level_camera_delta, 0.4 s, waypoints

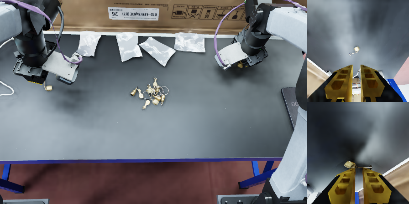R 328 691 452, 15 97 17, -44 -9 90, 11. L -250 626 335, -16 99 -1, -17 -3 -99, 12. Camera 704, 6 92 39, 100 -7 0

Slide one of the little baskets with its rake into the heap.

R438520458489496503499 L472497500502500496499
